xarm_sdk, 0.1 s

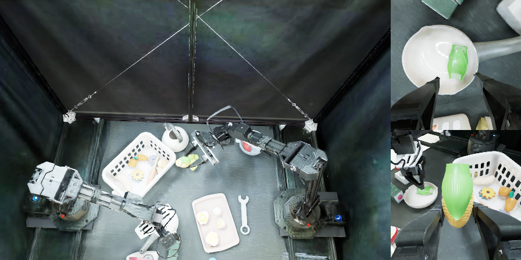R 146 10 192, -54 78 -31, 82 57 0, 33. L -64 114 61, -1 -3 -100, -65 76 -2, 46. Camera -236 -7 1249, 44 -1 -90, 3 -100 3
right.set_servo_cartesian([146.1, 9.9, 192.5, 179.8, -72.2, 124.9])
right.set_gripper_position(448)
left.set_servo_cartesian([-63.9, 113.8, 60.8, -179.0, -1.5, -139.3])
left.set_gripper_position(630)

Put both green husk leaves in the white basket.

right.set_servo_cartesian([144.3, 7.9, 183.4, 187.4, -71.9, 117.6])
right.set_gripper_position(124)
left.set_servo_cartesian([-66.1, 116.0, 56.3, -179.6, -0.5, -139.7])
left.set_gripper_position(635)
